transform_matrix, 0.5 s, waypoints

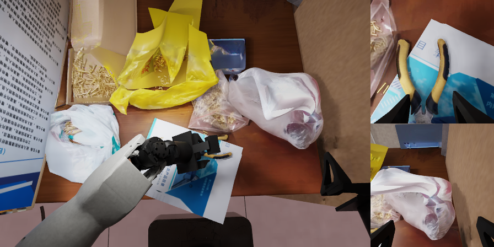R 389 -255 254, 93 -1 -36, -1 -100 0, 89. L 437 10 28, 8 -65 -76, -99 -13 1, 48. Camera 356 71 694, 25 -2 -97, -4 -100 1
right matrix: 0.364 -0.010 0.931 0.389 -0.001 -1.000 -0.010 -0.255 0.931 0.003 -0.364 0.254; gripper: 0.089
left matrix: 0.104 -0.992 0.075 0.437 -0.749 -0.128 -0.650 0.010 0.654 0.011 -0.757 0.028; gripper: 0.048

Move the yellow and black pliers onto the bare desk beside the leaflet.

right matrix: 0.364 -0.009 0.931 0.389 -0.001 -1.000 -0.009 -0.254 0.931 0.002 -0.364 0.254
left matrix: 0.104 -0.990 0.093 0.445 -0.759 -0.139 -0.635 0.013 0.642 -0.005 -0.766 0.021; gripper: 0.000
